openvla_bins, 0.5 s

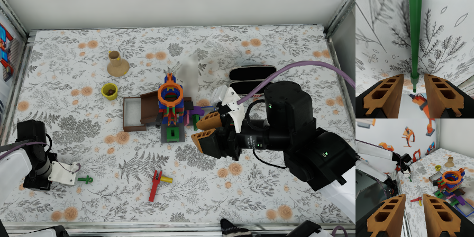R 45 29 581, -89 -1 46, 35 -66 66, 30. L -397 173 837, -28 40 87, -4 90 -43, 35. Camera 845, -1 -42 -91

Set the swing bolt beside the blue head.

128 128 128 128 128 128 82 128 128 129 128 126 128 2
